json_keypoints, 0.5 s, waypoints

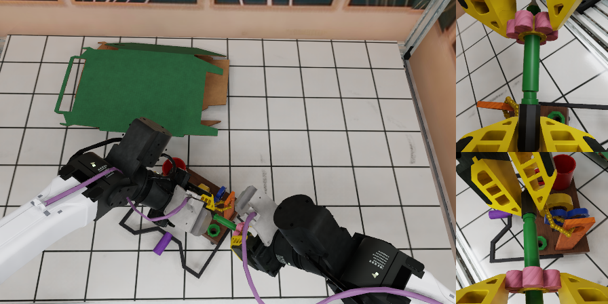R 171 -69 197, 39 60 -70, 80 -60 -7, 34. L 216 -3 174, -13 -77 -62, -83 43 -36, 14. Camera 1 -4 859, 44 -5 -90, -3 -100 5
{"right": {"points": [124.0, -141.5, 280.1, 149.5, -53.3, 198.3, 192.5, -85.4, 194.8]}, "left": {"points": [231.6, 89.4, 249.0, 202.0, 4.3, 168.0, 229.8, -10.2, 180.1]}}

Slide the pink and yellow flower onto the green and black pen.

{"right": {"points": [144.2, -114.1, 267.1, 175.9, -20.4, 195.9, 211.1, -45.3, 191.9]}, "left": {"points": [224.1, 82.0, 258.0, 196.7, -9.0, 184.0, 213.0, -17.9, 191.6]}}
